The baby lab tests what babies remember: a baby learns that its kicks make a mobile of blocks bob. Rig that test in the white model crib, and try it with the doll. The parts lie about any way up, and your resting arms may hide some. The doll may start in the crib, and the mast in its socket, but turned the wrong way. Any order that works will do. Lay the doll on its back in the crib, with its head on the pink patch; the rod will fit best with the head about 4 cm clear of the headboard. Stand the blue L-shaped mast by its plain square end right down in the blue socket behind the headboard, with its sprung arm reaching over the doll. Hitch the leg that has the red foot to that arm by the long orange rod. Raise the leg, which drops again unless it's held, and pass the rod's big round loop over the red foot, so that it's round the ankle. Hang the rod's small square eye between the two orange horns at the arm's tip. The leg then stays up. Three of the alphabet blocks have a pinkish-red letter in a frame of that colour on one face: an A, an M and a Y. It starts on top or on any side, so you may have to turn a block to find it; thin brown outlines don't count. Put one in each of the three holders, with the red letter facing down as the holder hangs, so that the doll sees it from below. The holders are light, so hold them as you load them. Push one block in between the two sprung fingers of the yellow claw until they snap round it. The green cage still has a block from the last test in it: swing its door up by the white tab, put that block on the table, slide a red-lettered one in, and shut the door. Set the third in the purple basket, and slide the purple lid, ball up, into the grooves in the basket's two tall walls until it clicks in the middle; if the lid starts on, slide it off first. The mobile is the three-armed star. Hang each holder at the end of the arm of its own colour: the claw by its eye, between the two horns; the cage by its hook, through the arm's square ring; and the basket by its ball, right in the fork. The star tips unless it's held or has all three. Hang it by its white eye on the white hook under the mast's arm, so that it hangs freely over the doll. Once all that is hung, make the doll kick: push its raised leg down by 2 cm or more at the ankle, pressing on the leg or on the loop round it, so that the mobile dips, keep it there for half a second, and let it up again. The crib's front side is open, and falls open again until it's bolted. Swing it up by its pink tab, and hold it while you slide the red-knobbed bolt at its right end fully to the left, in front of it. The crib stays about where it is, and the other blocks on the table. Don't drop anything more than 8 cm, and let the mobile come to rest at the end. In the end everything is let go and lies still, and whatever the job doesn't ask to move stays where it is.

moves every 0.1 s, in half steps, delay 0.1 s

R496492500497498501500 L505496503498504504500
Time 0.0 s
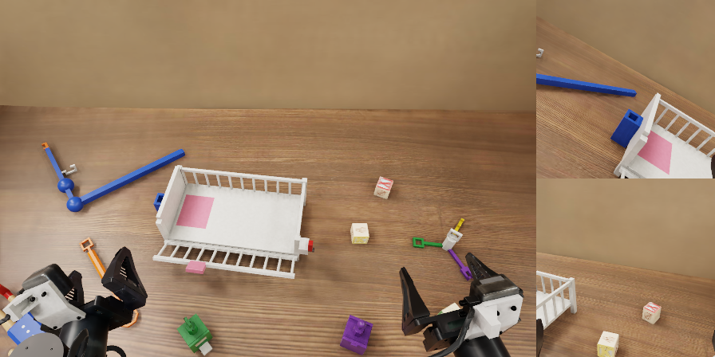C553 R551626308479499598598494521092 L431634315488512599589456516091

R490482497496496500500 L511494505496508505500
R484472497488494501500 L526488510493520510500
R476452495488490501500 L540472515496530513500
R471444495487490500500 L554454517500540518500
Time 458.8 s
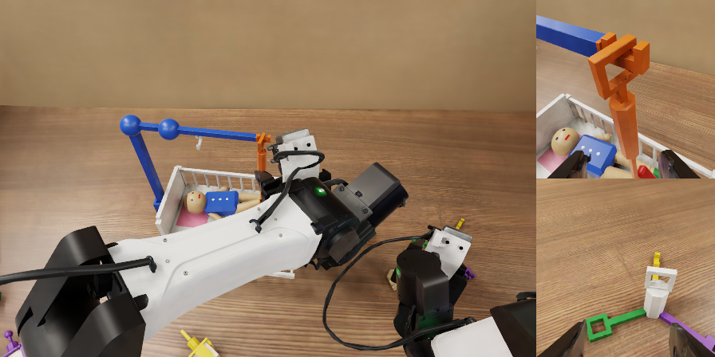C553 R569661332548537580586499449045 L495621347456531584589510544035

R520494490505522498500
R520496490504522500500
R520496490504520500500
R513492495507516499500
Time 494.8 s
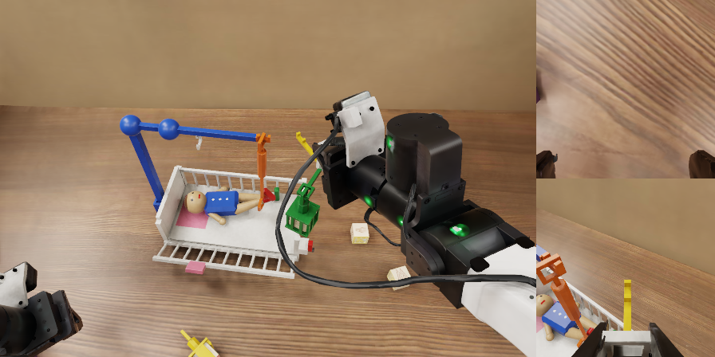C553 R514606346454535582587500549022 L410654292504598520586487550067

L422502487482492505500
L428502487482492505500
L448498493489496504500
L452496494491496505500
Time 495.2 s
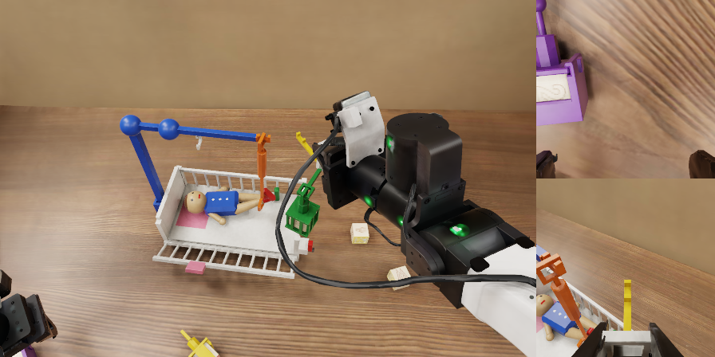C553 R514606346454535582587500549022 L401656289503599510582492556067

L453496495491496505500
L459496498492498503500
L462496497492498503500
L465496499495498502500
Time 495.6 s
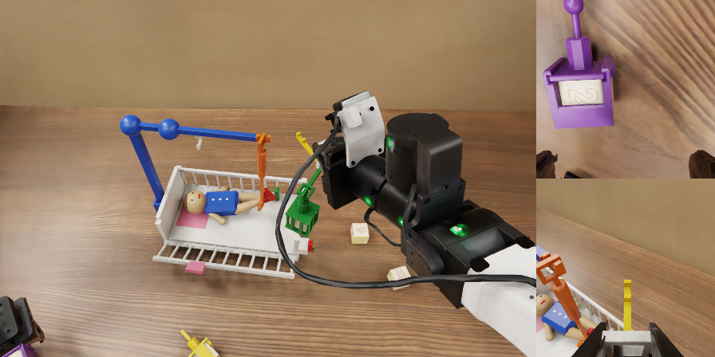C553 R514606346454535582587500549022 L396657288502600504581496559067

L465496499496496503500
L471496499
L471494499496498503500
L469496500496498503500
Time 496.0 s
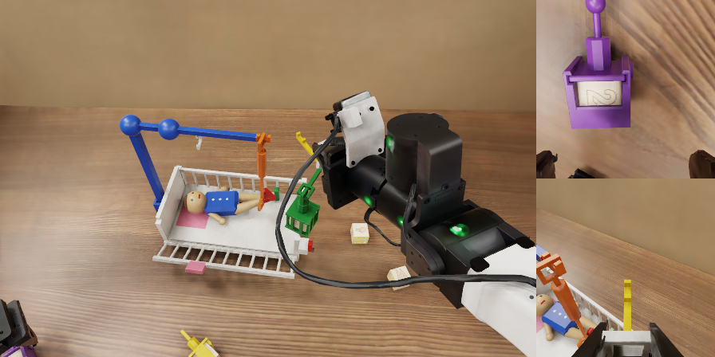C553 R514606346454535582587500549022 L394657286501600502579498561067

L467496499495498502500
L471496499
L477494502
L480494504
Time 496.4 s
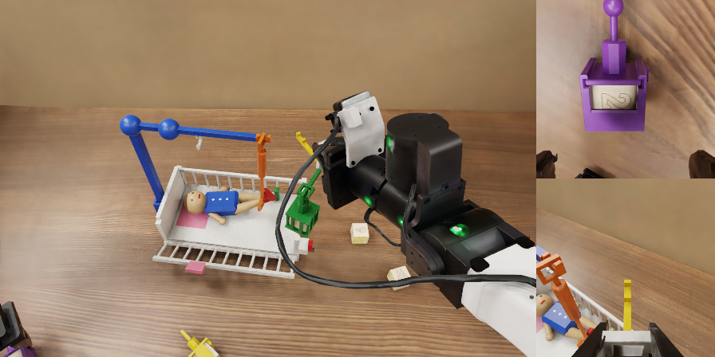C553 R514606346454535582587500549022 L392657286501600499579499562067

L482494505
L482494505
L482494505
L487496505
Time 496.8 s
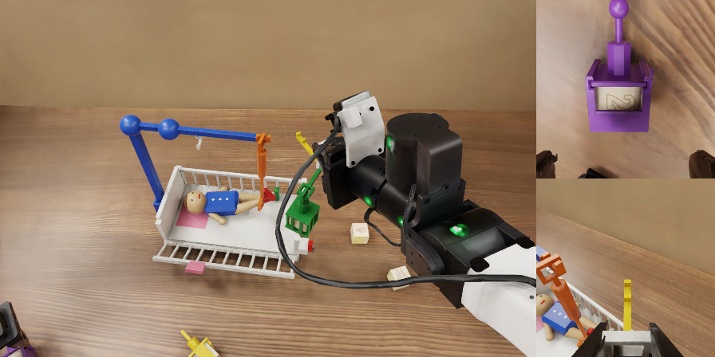C553 R514606346454535582587500549022 L391657286501600500579500562067

L492498503
hold
hold
hold
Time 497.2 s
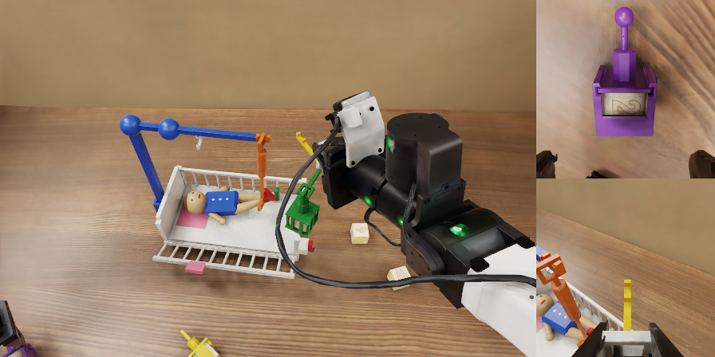C553 R514606346454535582587500549022 L390657286501600500579500561067

hold
L506518496497498496500
L512536493495498493500
L514550489494498490500
L515558487495496491500
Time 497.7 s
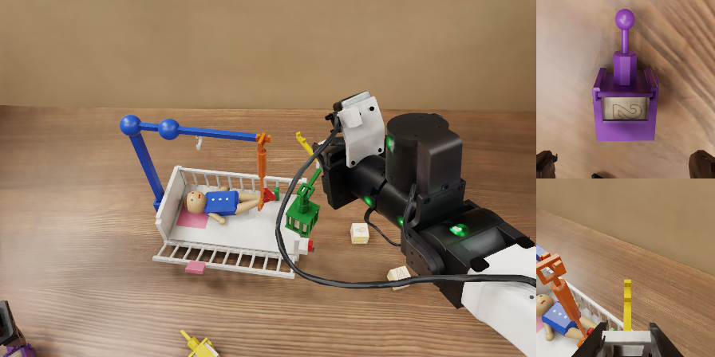C553 R514606346454535582587500549022 L389659287502600499579499561067

L519546485495498491500
L520540487496498494500
L516538490
L519536489496498494500
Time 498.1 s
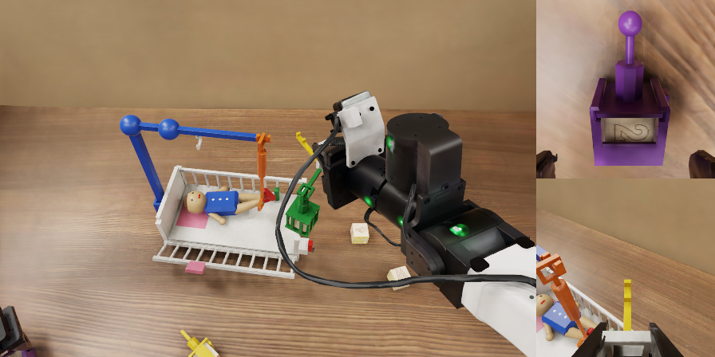C553 R514606346454535582587500549022 L389664286502600499578499562067

L520536487496498494500
L519534489498498495500
L519534489496498494500
L518532491498500495500
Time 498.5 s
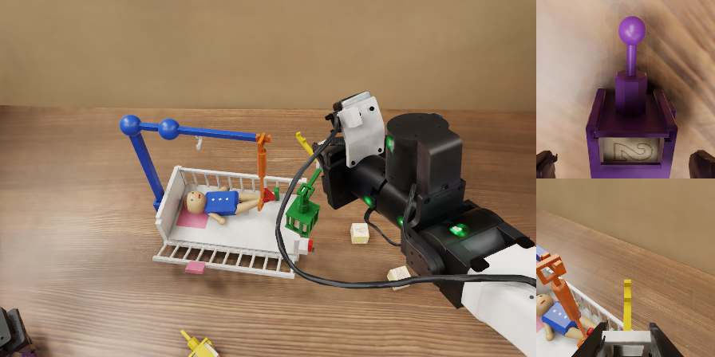C553 R514606346454535582587500549022 L389667286502600499578499562067

L514532494
L515528492499498497500
L518524491
L520520487
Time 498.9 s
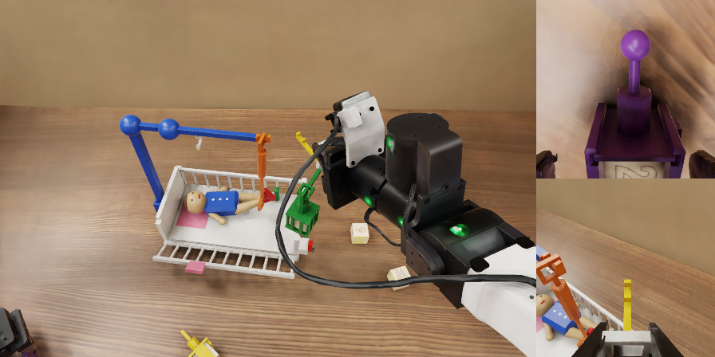C553 R514606346454535582587500549022 L388670287501600499578500562067

L519516489
L519516489498500495500
L519516489498500495500
L519516489498500495500
L515512492
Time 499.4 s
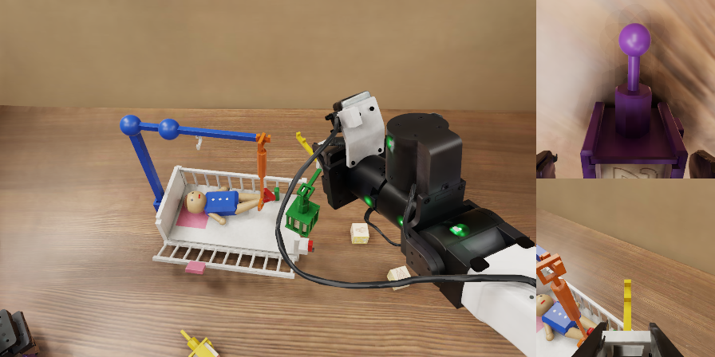C553 R514606346454535582587500549022 L390671286502600499578499562067

L509506495
L504502497
hold
hold
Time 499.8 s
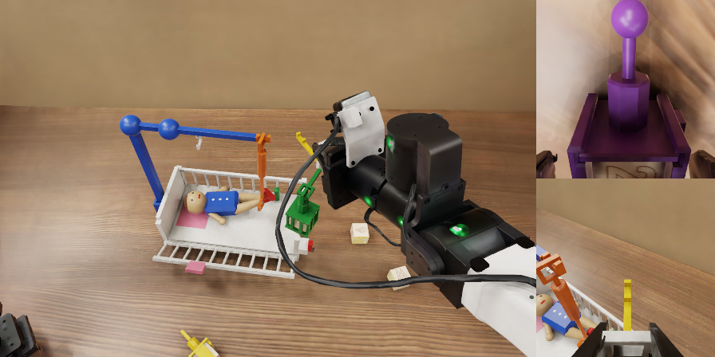C553 R514606346454535582587500549022 L391672285503600498578499562067

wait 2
L500500500500500500462
L500500500500500500462
L499500502500500500482
L500500500500500500488
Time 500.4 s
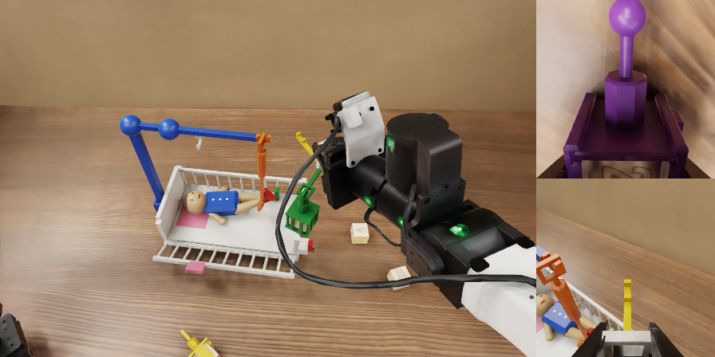C553 R514606346454535582587500549022 L391672285503600498578499562042

L500500500500500500488
L500500500500500500488
R504500497499508502490 L496476509505500504490
R504500495499516502490 L492452516506502510490
R510500498499526502490 L519446516513504511490
R517496502499534502490 L542446514517508511490
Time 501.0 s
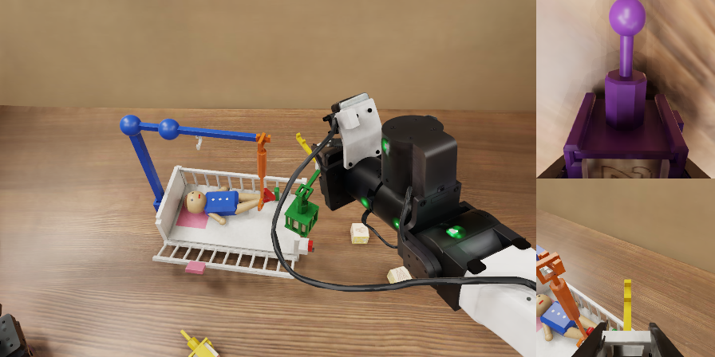C553 R513607345457536583589500546022 L392669285502600499579499562042

R523492502499536502490 L554458508517508506490
R529490505501542503490 L575474510520508501490
R530486508503546504490 L583480522527510500490
R530484508503540504490 L573480524527508500490
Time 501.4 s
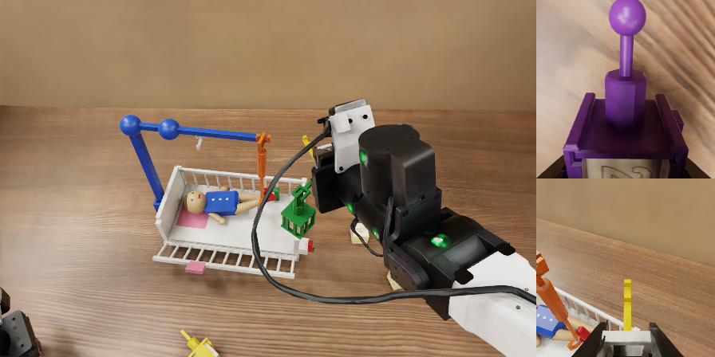C553 R514608345472537589595499530022 L401663286496599510583498555042

R531482510503542504490 L574478527528508498490
R530480512503544504490 L581480526528508498490
R523474513505538504490 L575482523526508497490
R523468511508540506490 L576482521525506494490
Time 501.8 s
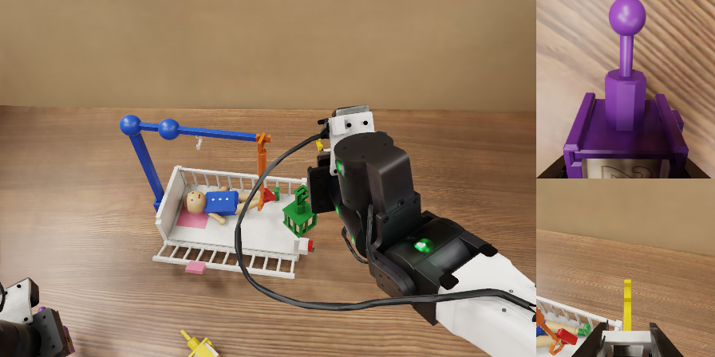C553 R517610345489539591599498513022 L412660290494597525588494547042

R525468512508542506490 L583482522523506493490
R522470510506538505490 L576484517521506493490
R524470510508540506490 L577484515521502493490
R522468509508542506490 L581486512520504492490
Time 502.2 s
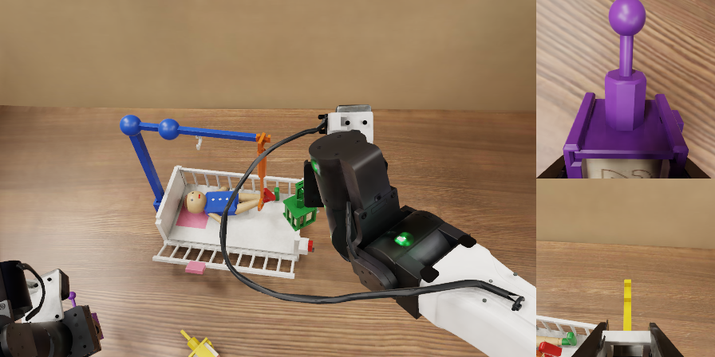C553 R520610346504539592600498497022 L424657294497592538592488537042

R521468508509538504490 L571488510516500494490
R522468509511540505490 L565488509515496496490
R523468507511540505490 L565488512516494499490
R520470505510536507490 L553488510513492500490
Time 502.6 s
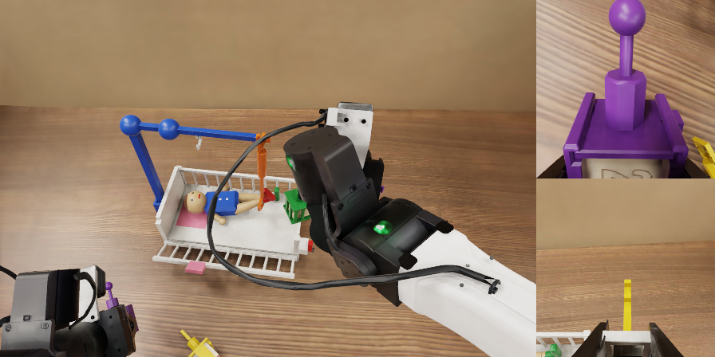C553 R522609346522539589597496478022 L441654296505587548596482523042

R520470505510536507490 L549486513516488503490
R520470505512538508490 L554486517520488505490
R514470507513532506490 L543488516517486506490
R514470507514534507490 L540486519521482508490
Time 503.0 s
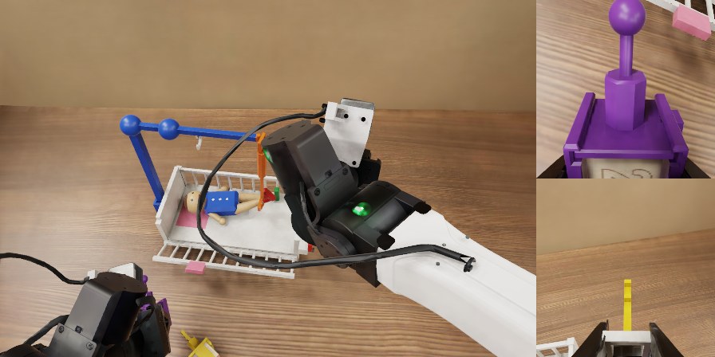C553 R524609346534540586594496465022 L452653297506584554597482517042

R514470507513536506490 L548478525528486507490
R510470507514532507490 L542474527529488505490
R510470507516534508490 L544468528531488504490
R513470506516534508490 L556462532534490503490
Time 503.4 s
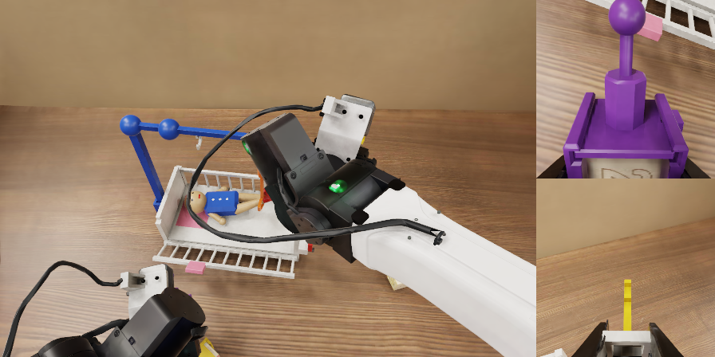C553 R526609346546540579588494453022 L461653299504579562598484514042

R509470509518532509490 L554460531532492502490
R510474512520534510490 L560450536536494500490
R511476514518538509490 L571442537539498497490
R508476515520534510490 L568442533538500496490
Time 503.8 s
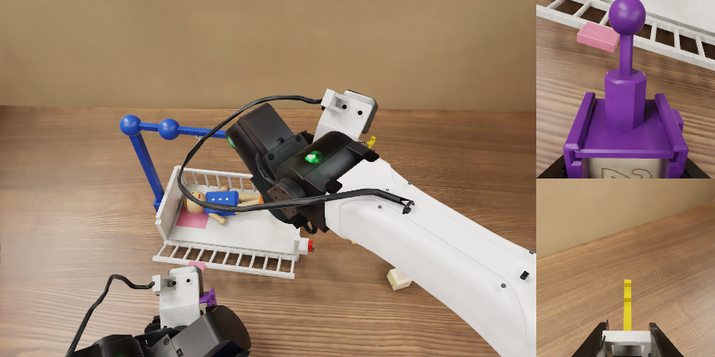C553 R528608346558541570579491440022 L471652302503571571599487509042

R516478503524530510490 L567444531537500498490
R528478487522526506490 L574444531538502499490
R530478484519520502490 L568446529534502499490
R517478497519514502490 L569448527534504503490
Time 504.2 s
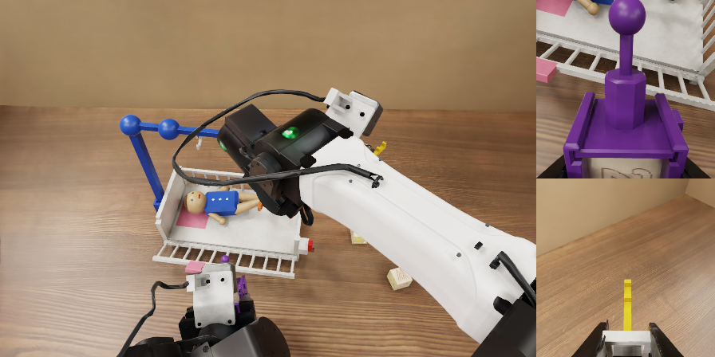C553 R531608344565540564572494431022 L483649306507559580599485503042

R511480505515510501490 L576448526536506504490
R508480506512506499490 L571450523532506507490
R505482507512506497490 L569452522531506509490
R505482507511504496490 L577450524534508508490
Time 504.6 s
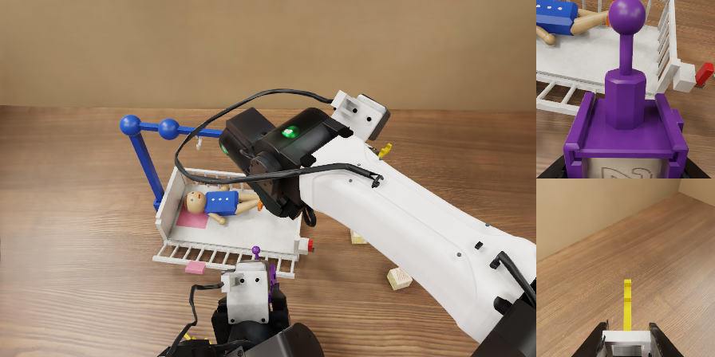C553 R531608344566540564570498429022 L494646309511548587599485496042

R505482507509504495490 L571454519531508509490
R504484506506502496490 L571458519530508512490
R502490505 L577458520531508513490
R501496503 L573460515530508512490
